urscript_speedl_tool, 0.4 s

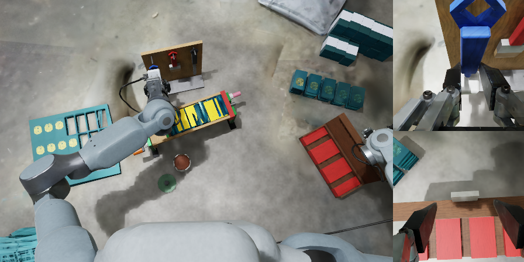R 632 1094 214, 39 90 21, 47 0 -88, 65. L -152 1096 464, -14 70 70, 98 0 20, 20. Camera 1329, 0 97 23, 100 0 0

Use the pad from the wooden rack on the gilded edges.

speedl(in_tool([0.000, 0.000, 0.000, 0.00, 0.00, 0.00]), a=5) # right
rq_move(90) # right
speedl(in_tool([-0.001, -0.005, 0.019, 0.03, -0.01, -0.02]), a=5) # left
rq_move(255) # left
